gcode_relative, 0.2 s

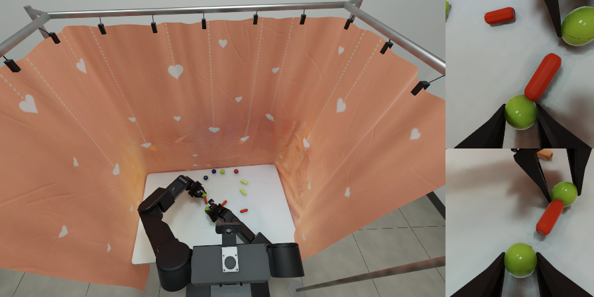R 365 111 29, 48 66 -58, 75 -65 -13, 33. L 471 144 28, -15 -62 -77, -72 61 -34, 33. Camera -117 26 1252, 63 -2 -78, -3 -100 -1

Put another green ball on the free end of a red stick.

T1 G91 G1 X0.0 Y0.0 Z0.0 A0.0 B0.0 C0.0 S23.0
T2 G91 G1 X0.0 Y0.0 Z0.0 A0.0 B0.0 C0.0 S25.9
